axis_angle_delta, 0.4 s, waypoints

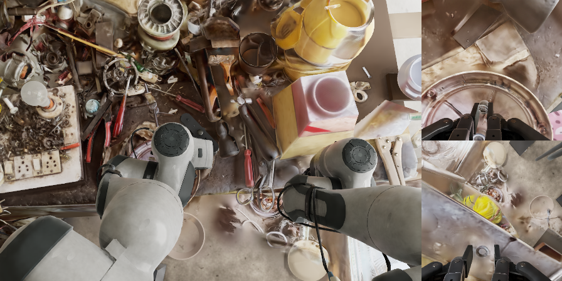R 413 -177 17, 5 5 -100, -73 69 0, 32. L 354 187 39, 2 5 -100, -58 -81 -5, 16. Camera 187 60 1212, 21 4 -98, 20 -98 0

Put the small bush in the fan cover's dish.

right position: 0.4 -0.1 -0.4; rotation: 0.83 -0.13 0.54 0.2
left position: -0.3 0.1 -0.7; gripper: 0.0
